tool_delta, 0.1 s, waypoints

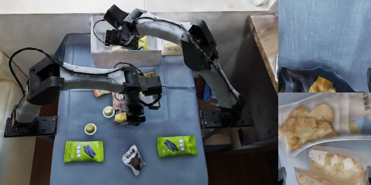R -90 813 561, -30 93 22, 95 31 -1, 94. L -19 839 258, 3 99 -16, 18 -16 -97, 97. Camera 860, 0 92 38, 100 0 0

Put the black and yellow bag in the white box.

R501499499500501500501 L499507503495499502501
